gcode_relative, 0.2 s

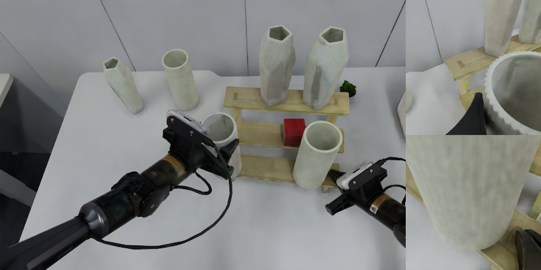R 344 -190 65, 71 51 -49, 60 -80 2, 0. L 346 80 265, 76 -51 -41, -55 -83 0, 74. Camera 5 -2 862, 49 17 -86, 8 -99 -14

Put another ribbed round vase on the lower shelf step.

T1 G91 G1 X0.0 Y0.0 Z0.0 A-0.2 B0.0 C0.0 S0.0
T2 G91 G1 X-3.9 Y-20.1 Z-0.6 A0.0 B-0.2 C-2.5 S32.9
